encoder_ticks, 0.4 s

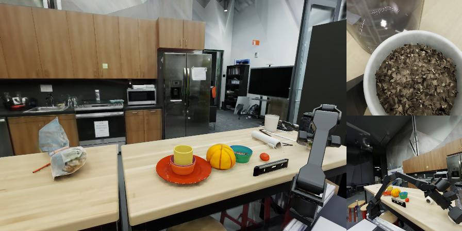R joints -80 133 105 -20 -9 -9, 127 -589 33, 26 -62 -74, -93 -38 -1, 76. Camera -121 651 444, 78 -58 -24, -60 -80 0
1134,3560,3240,1817,1949,1947,76

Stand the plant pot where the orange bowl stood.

1141,3542,3231,1809,1951,1950,60
